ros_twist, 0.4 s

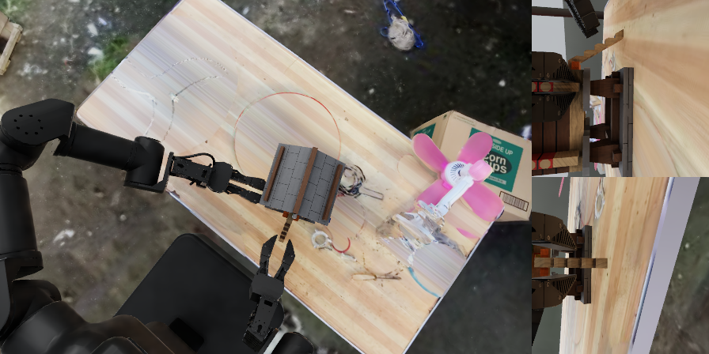R 350 -60 63, 81 26 -52, -31 95 -1, 34. L 431 51 98, 33 -91 -25, 94 34 0, 12. Camera 342 -12 985, 14 11 -98, 62 -78 0

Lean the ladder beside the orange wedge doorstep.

right_twist: {linear: {x: 0.013, y: -0.051, z: 0.128}, angular: {x: -0.19, y: 0.03, z: 0.37}}
right_gripper: {position: 0.035}
left_twist: {linear: {x: 0.000, y: 0.000, z: 0.000}, angular: {x: 0.00, y: 0.00, z: 0.00}}
left_gripper: {position: 0.000}
